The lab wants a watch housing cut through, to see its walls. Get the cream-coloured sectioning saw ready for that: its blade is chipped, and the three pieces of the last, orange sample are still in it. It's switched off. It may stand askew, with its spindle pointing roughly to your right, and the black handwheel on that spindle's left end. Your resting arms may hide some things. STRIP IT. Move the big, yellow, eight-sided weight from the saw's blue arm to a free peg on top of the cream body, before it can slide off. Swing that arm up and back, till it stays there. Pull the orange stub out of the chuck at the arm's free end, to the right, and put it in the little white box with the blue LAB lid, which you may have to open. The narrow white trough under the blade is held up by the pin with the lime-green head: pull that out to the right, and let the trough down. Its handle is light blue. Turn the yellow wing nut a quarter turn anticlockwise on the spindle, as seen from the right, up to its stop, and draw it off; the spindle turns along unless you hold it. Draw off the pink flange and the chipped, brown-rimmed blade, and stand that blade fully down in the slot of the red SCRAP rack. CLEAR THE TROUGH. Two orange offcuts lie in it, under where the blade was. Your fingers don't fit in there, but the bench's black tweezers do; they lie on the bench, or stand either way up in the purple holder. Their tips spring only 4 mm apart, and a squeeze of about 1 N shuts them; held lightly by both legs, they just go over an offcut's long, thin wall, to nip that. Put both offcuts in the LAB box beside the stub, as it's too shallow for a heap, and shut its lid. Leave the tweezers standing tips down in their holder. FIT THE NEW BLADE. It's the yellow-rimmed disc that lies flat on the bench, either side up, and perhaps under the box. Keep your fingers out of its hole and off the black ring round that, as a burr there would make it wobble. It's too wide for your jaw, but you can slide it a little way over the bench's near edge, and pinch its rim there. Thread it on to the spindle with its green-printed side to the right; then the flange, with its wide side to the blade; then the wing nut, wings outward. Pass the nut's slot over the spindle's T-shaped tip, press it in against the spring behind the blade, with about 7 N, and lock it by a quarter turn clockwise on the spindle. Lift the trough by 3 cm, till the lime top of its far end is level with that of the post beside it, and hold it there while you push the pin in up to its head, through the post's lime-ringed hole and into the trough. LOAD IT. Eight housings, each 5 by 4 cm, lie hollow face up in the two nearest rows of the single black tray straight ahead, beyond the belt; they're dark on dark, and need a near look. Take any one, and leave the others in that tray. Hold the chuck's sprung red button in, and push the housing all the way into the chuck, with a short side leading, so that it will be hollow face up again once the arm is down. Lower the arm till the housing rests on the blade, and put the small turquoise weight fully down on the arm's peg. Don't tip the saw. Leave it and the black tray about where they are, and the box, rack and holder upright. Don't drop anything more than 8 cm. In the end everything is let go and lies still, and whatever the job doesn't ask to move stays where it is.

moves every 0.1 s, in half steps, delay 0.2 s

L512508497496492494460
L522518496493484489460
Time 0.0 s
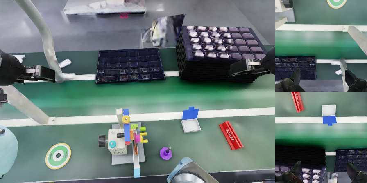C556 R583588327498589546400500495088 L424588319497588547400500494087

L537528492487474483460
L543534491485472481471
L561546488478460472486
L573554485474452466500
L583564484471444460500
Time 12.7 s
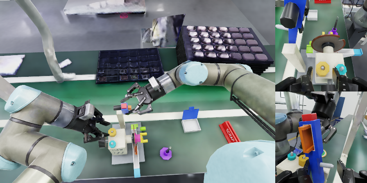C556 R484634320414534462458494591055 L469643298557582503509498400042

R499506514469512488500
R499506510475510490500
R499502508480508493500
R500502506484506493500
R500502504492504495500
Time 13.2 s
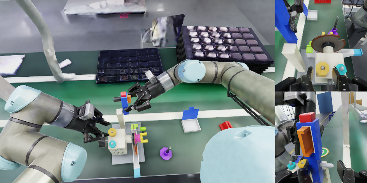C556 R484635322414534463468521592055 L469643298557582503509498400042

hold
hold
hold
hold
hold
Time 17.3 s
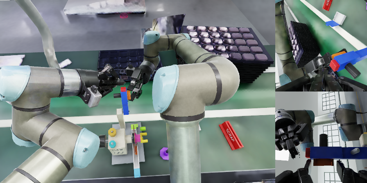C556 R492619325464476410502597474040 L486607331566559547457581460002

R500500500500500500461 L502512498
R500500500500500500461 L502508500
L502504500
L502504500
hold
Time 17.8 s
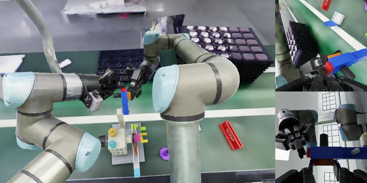C556 R492619325464476410503596474040 L486609331566559547457581460002

R502500500
R506502500
R508502501
R510502501
R506500500
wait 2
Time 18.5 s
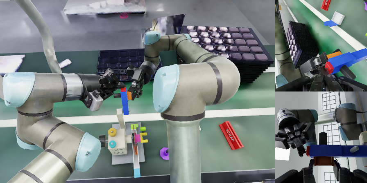C556 R493619325464476410503596474040 L486609331566559547457581460002

hold
R510500501
R520500501
R544500505
R558500506502500500490
R572516499518496499490 L500494502
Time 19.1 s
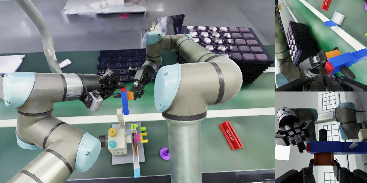C556 R496619325464476410503596474040 L486609331566559547457581460002

R573532489534492498490 L500486504
R582552480556488498490 L498470506
R586562476568486497490 L495460508
R592568472578484497490 L484454499
R594570472579482495490 L475454488
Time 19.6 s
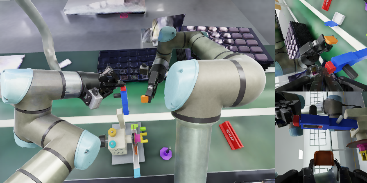C556 R514627323470505405504600504040 L485605331566559547457580459002

R596572472580482497490 L473464484
R596572474580482495490 L479472487
R596574478580482497490 L490486495
R597576483579484495490 L496490498
R601584493580484497490 L502496502
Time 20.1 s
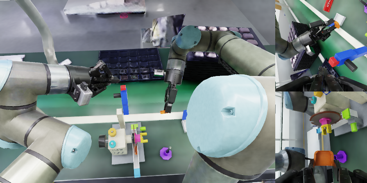C556 R538646316485567427502574567040 L481598329566559547457580459002

R602588499580484495490
R603594511580482495490
R605600517579482495490
R595592521570484497490
R583582520560486498490
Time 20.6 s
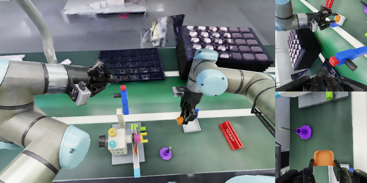C556 R558665317493596474493526596040 L481598329566559547457581460002

R555556514542490499490
R539538509528494498490
R516516503512498499490
R506506500
hold
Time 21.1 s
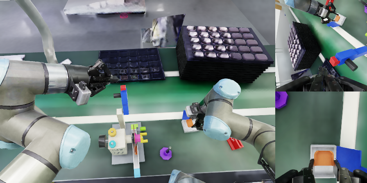C556 R571677320496600506487494599040 L481598329566559547457581460002

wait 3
R498508500
R498518500
R498534500
R498542498
R498538498
R498528498
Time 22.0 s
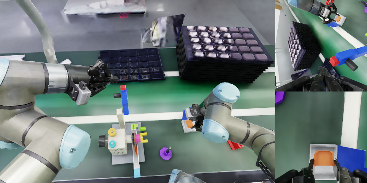C556 R571682320495600506486494599040 L481598329566559547457581460002

R498514500
R498506500
R500502500
hold
hold
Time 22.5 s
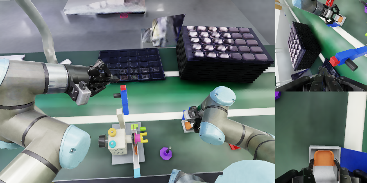C556 R571685320495600506486494599040 L481598329566559547457581460002

R500500500500502500514 L503508490498502504498
R500500500500502500507 L507518478498504506498
R500488498500502500507 L517540451495510516498
R500474498 L525558430493514522498
R498450496 L535578402490520531498
R494438496 L540590390488522535498
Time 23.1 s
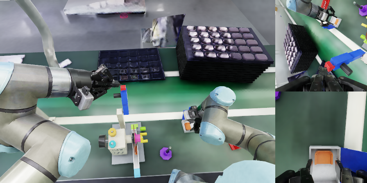C556 R571682320495600505487494599047 L484605320562567541446574460002

R468450494496500506482 L540602382487524539498
R442472494491502507482 L538606386487524539498
R400488491485502513484 L532610388487526541498
R376490490483504515500 L529612392487526541498
R352488488479504521500 L523618395485528543536
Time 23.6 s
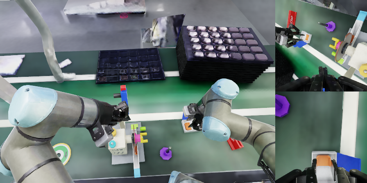C556 R562675318491600501488498599029 L492625297547585525423553465002

R347488485479506521500 L521622399485528543536
R341488485479504521500 L517624401485528545535
R343490483479504519500 L517624401487528545522
R363490487481504517500 L514612413487524541510
R381490488483504515500 L511598423490522535500
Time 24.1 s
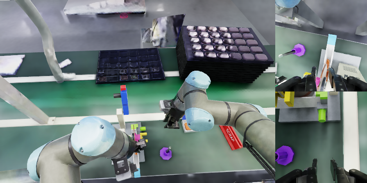C556 R528672316476596486490512599029 L497652274519598507404520480038

R416494492487502511500 L508568448492514526500
R438496494489502507500 L504546464495510518500
R472498496496500504500 L501522486497504508500
R486498497 L501510492
hold
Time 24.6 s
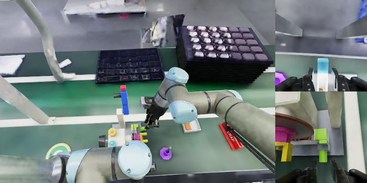C556 R509671314468592477491521597029 L500667263500600500400500491038

hold
hold
R496508498 L498508500500500500495
R494518496 L498516500500500500495
R490530493 L498528500500500500495
R489538491 L498536500
